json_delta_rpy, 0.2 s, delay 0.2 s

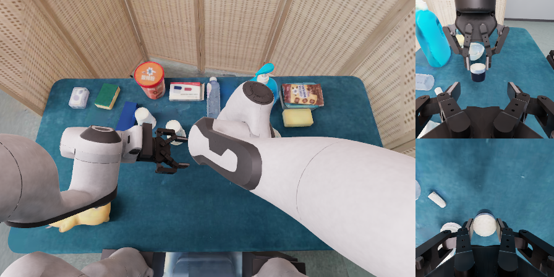R 401 -16 140, -5 25 -97, -98 -19 0, 37. L 369 76 166, 13 -86 -50, -99 -16 1, 76. Camera 153 -11 849, 37 2 -93, 6 -100 0

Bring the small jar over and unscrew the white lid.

{"right": {"position": {"x": -0.1, "y": 0.9, "z": 0.0}, "rotation": {"roll": 0.4, "pitch": 0.0, "yaw": 0.1}, "grip": 0.31}, "left": {"position": {"x": 2.3, "y": -16.3, "z": -11.2}}}
